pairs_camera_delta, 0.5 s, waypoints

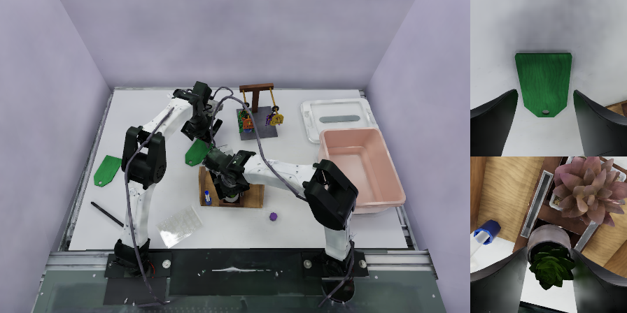R -14 119 972, -13 20 97, 94 -30 18, 51. L -130 -62 1091, 13 30 94, 88 41 -25, 71. Camera 948, 0 -52 -86

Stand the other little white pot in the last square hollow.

R: position x=+1 y=+5 z=+7 rotation rx=-0.8 ry=+0.5 rz=-0.3 grip=-41 | L: rotation rx=+0.1 ry=+0.0 rz=+0.0 grip=+1
